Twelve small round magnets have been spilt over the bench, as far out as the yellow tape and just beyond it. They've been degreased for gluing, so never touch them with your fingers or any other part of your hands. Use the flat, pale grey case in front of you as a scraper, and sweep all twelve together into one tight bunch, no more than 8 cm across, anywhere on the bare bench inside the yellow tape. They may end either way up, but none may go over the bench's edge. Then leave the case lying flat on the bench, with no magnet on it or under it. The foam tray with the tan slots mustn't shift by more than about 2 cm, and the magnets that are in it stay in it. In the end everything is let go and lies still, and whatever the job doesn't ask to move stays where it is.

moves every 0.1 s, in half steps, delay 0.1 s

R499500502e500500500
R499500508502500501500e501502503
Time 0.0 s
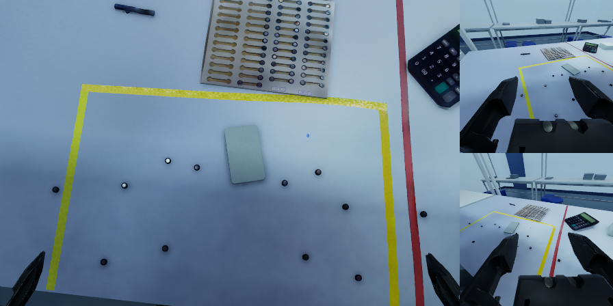C576 R567622250463526589593504538080e553630185 L430624251538524589592497462080e445634186

R495500517503500503500e501502507
R492502529505498504500e501504512
R486502537508496506500e502506514
R482502547509496509500e503506517
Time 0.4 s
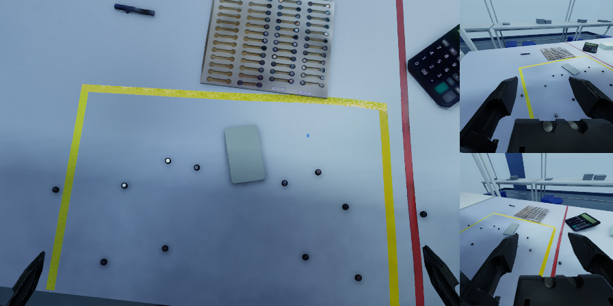C576 R566623253462524590593505538080e553630186 L430624251538524589592497462080e445634186

R476500555511496509500e504506521
R471500561510496511500e507508525
R464500567510496511500e505508528
R457500573510496513500e506508531
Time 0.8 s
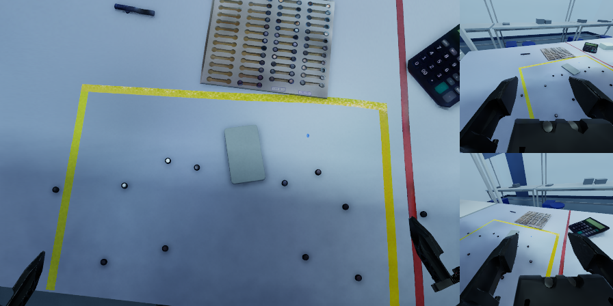C576 R563623263461517590592509538080e553632190 L430624251538524589592497462080e445634186

R449500576509496515500e505508533
R442502577508496517500e506506536
R434502576505496518500e504506537
R426504574503496517500e503506538
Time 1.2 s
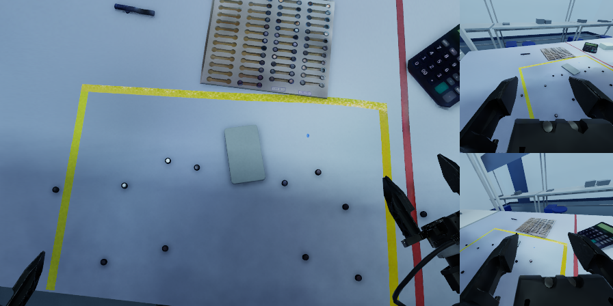C576 R555624276460510591591515539080e554633196 L430624251538524589592497462080e445634186

R418506571500496515500e502504540
R413510564497498516500e502504540
R406512559494498515500e501502542
R403516551492498514500e498502543
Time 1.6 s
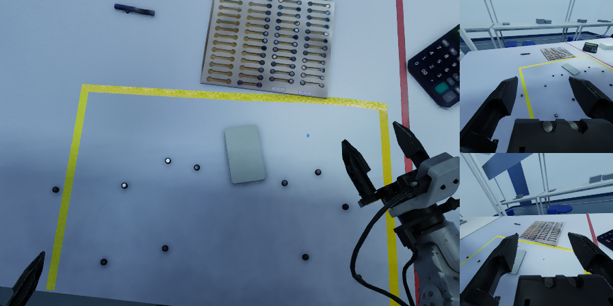C576 R542627288459508591589524538080e554634203 L430624251538524589592497462080e445634186

R400520543489496510500e498500545
R400528534486498507500e498498543
R401532526481498503500e498498543
R403538516480500500500e497496542
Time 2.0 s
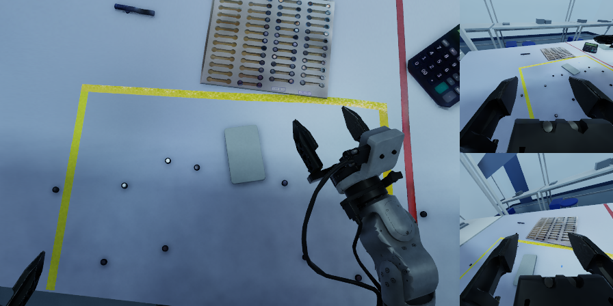C576 R527632295459514590588531535080e554634209 L430624251538524589592497462080e445634186

R408542505480500496500e496496540
R417546496480500491500e496494538
R424548488480500487500e495494537
R435550484479502484500e495492535
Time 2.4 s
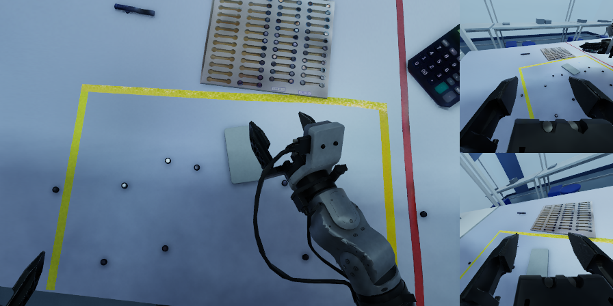C576 R512641296461528588590531530080e553633216 L430624251538524589592497462080e445634186

R446550478480504480500e494492534
R457550474483504479500e495492531
R466546472486504478500e496492529
R476542474486504476500e497492527
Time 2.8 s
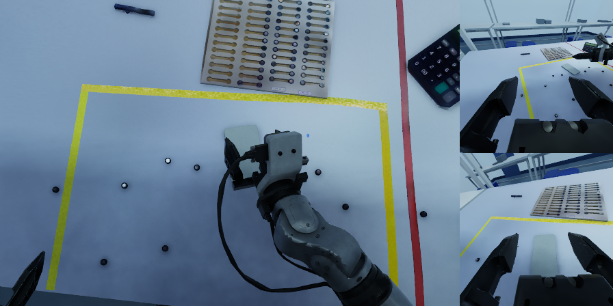C576 R505652292469544584595523523080e552632221 L430624251538524589592497462080e445634186

R485536476489504475500e495492526
R492532479491504476500e495492522
R495526481494502478500e498492519
R500518485497502481500e497492516
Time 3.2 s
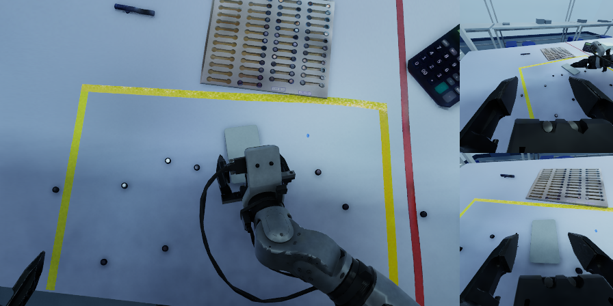C576 R503660287479555581598509520080e552631225 L430624251538524589592497462080e445634186

R500512489498502486500e498494514
R501504494500502489500e497496512
R498496499502502495500e498496510
R496490505e499496508
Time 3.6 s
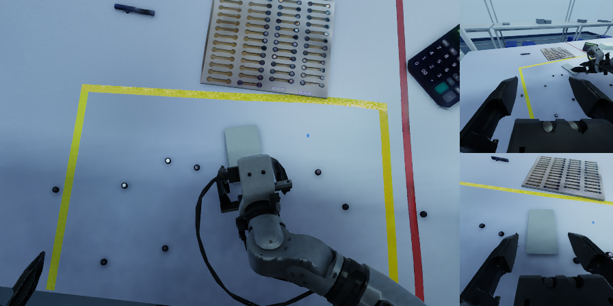C576 R504664284485560579598501518080e552630226 L430624251538524589592497462080e445634186

R496488509
R496486509
R496486509
R495486511
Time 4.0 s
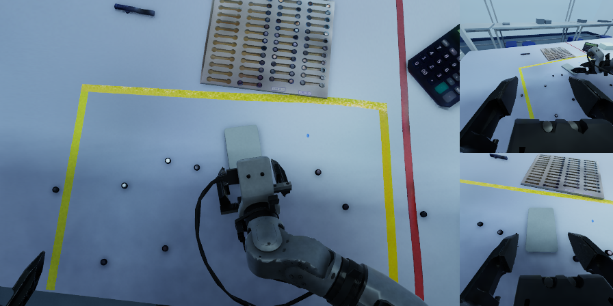C576 R504664284486560579598500518080e552630226 L430624251538524589592497462080e445634186

R494488508
R496490505
R498494504
R497496501
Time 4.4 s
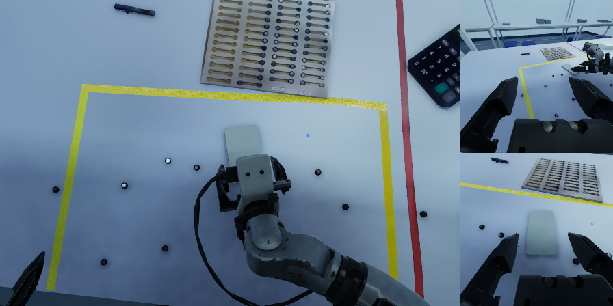C576 R503663285485558580598500518080e552630227 L430624251538524589592497462080e445634186

hold
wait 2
R500514504
R499528508
R500542509501504498500
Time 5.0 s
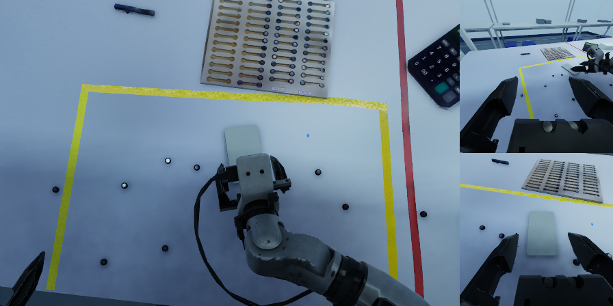C576 R503664285486558580598500517080e551630227 L430624251538524589592497462080e445634186

R499548506
R502542501
R503532499
R500520496
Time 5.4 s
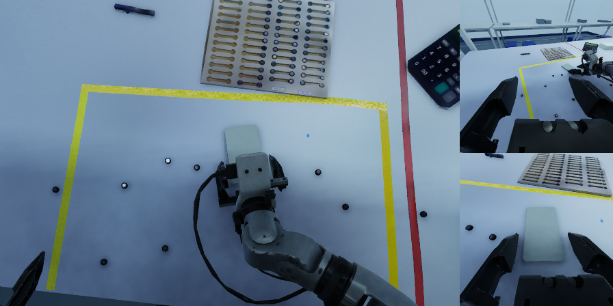C576 R504670287487558581599500515080e549631227 L430624251538524589592497462080e445634186

R498512495
R501508494
R499508493
R499508493
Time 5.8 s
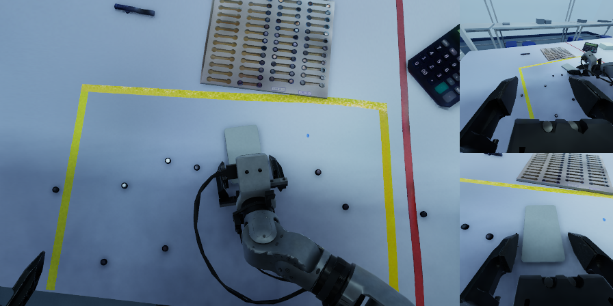C576 R504671287488558581599500515080e548632226 L430624251538524589592497462080e445634186

R499506493
R500504496
hold
hold
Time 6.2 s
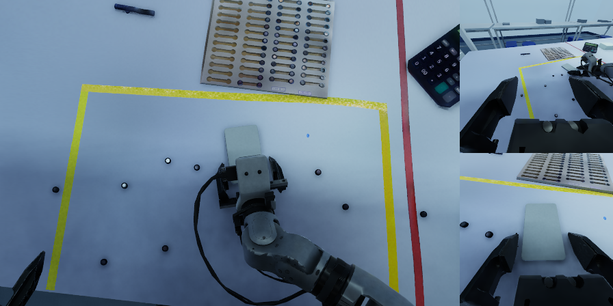C576 R504671287487558581599500516080e548632226 L430624251538524589592497462080e445634186

R499502497498500499460
R499502497498500499460
R500502500498502499460
R498500499499502502460
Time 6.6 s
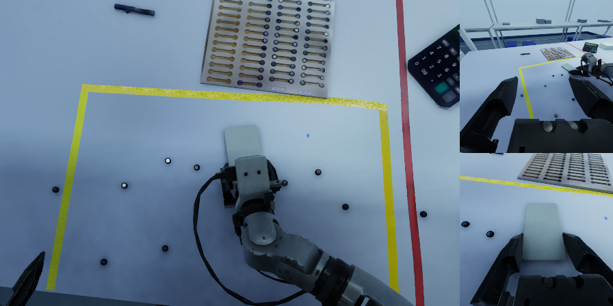C576 R503671287487558581599500516062e548632226 L430624251538524589592497462080e445634186

R501484494497500503460
R502468490496496505460
R523448468493486506490
R550436452494480504490
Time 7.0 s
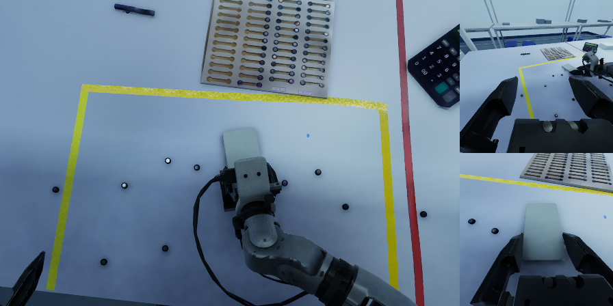C576 R504669284485560578598501518062e552630225 L430624251538524589592497462080e445634186

R571446433493472501490
R573458425492466503490
R578470423491462500490
R579470426492462499490
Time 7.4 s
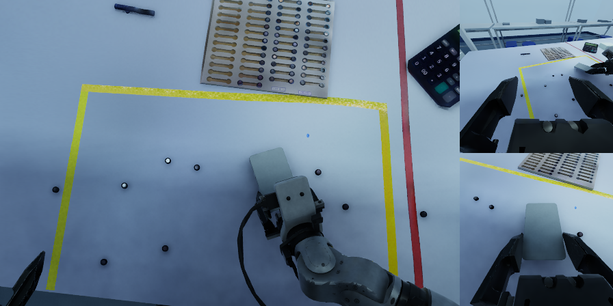C576 R519664272475566571594499534062e569619218 L430624251538524589592497462080e445634186

R580472428492462499490
R584474428493462497490
R587476427492462494490
R587478422492460494490
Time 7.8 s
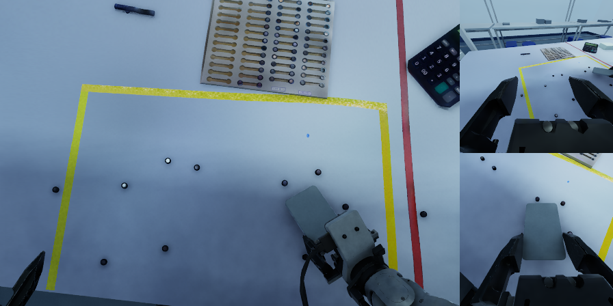C576 R536662255464575555584501554062e580596209 L430624251538524589592497462080e445634186

R593480423491460491490
R597482418490460489490
R600484413488458488490
R601484409487458485490
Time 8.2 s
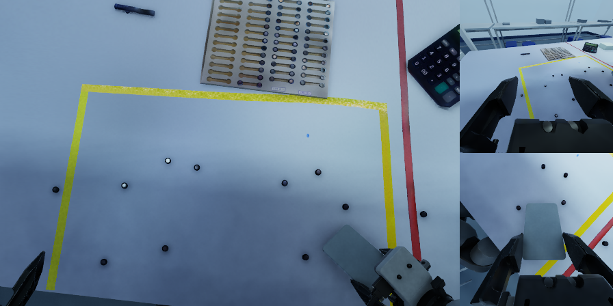C576 R553660239458582540570502571062e579579208 L430624251538524589592497462080e445634186

R596486416490460487490
R589490421493462486490
R565502446498470490490
R545512463499480493490
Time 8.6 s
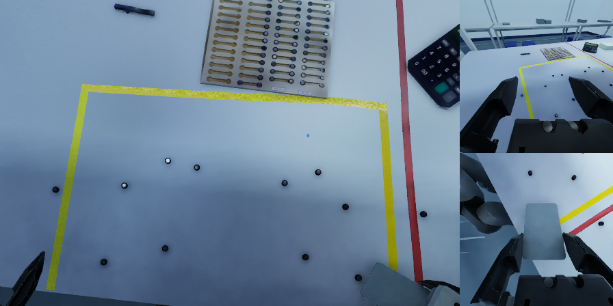C576 R566658227455585526552501585062e578576209 L430624251538524589592497462080e445634186

R526510481498490495490
R520504489498494495490
R516498494498498495490
R515498496
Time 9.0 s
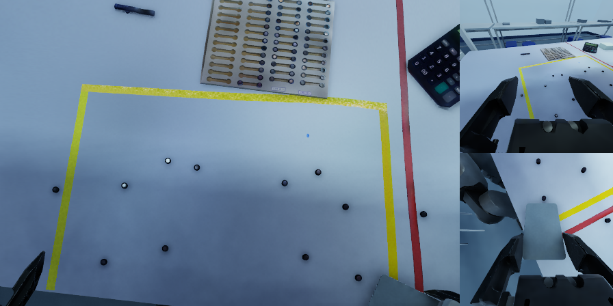C576 R569660224454585523546501589062e579579207 L430624251538524589592497462080e445634186

R515498496
R515498496
R513498495
R509500495
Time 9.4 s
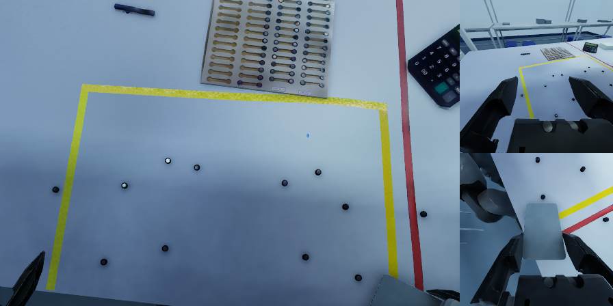C576 R570659224454586523546500589062e579579207 L430624251538524589592497462080e445634186

R506500496
R503500499
hold
hold
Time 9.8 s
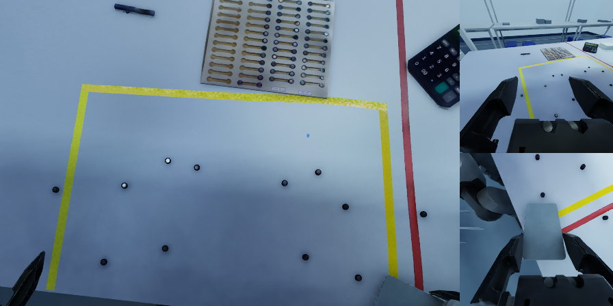C576 R571659224455586523546500589062e579579207 L430624251538524589592497462080e445634186

hold
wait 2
R501504503
R500506504499498497490
R498522504
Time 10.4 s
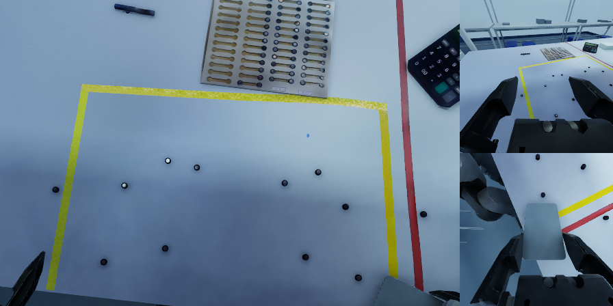C576 R571660223455587523546501589062e579579207 L430624251538524589592497462080e445634186

R494536504
R485534509504500502490
R484524512502502501490
R462512522502506501490
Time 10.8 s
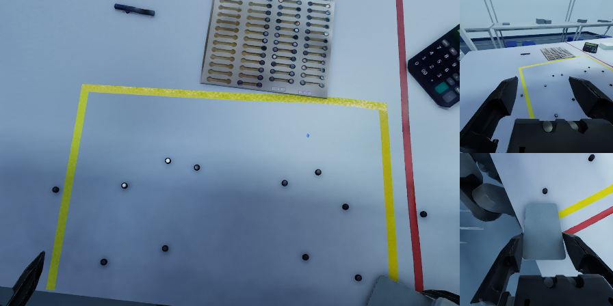C576 R569664224456587522546501589062e579582206 L430624251538524589592497462080e445634186

R441508529502510501490
R425504530501516503490
R420502532501522503490
R418502536501526503490
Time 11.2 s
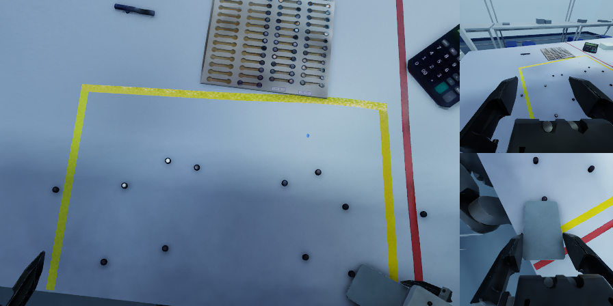C576 R560666228457587526552501585062e579581207 L430624251538524589592497462080e445634186

R420500537500526500490
R424500539500526500490
R421500540499524502490
R426498544499520502490
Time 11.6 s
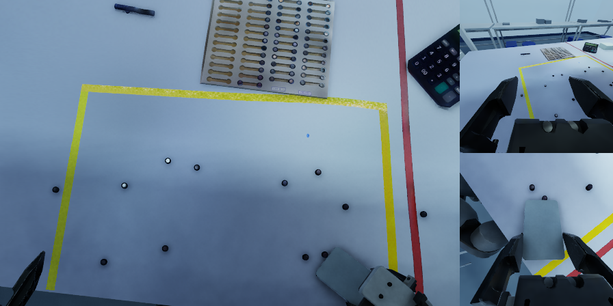C576 R548666234462587532565501576062e580583207 L430624251538524589592497462080e445634186

R429498547499514502490
R430498554499510502490
R428498558499508502490
R433498558500506500490
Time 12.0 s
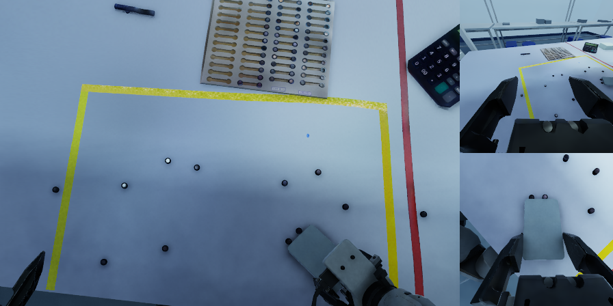C576 R536667243465587535572501569062e580594209 L430624251538524589592497462080e445634186

R436496555500504500490
R441496559502500501490
R445494565504496502490
R443494573504492502490
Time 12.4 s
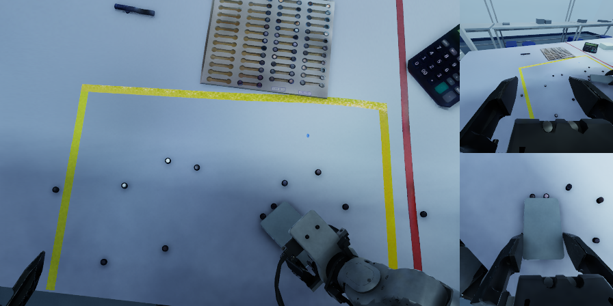C576 R525667253465587536573502568062e576607218 L430624251538524589592497462080e445634186

R437492577504490502490
R437488573505490502490
R440486566505492502490
R451484551505494504490
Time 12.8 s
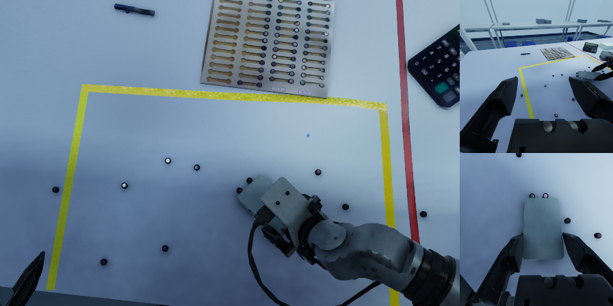C576 R516668264464586535570500572062e569613229 L430624251538524589592497462080e445634186

R456480540506494507490
R479478517506496507490
R490474502506496507490
R507464490505498504490
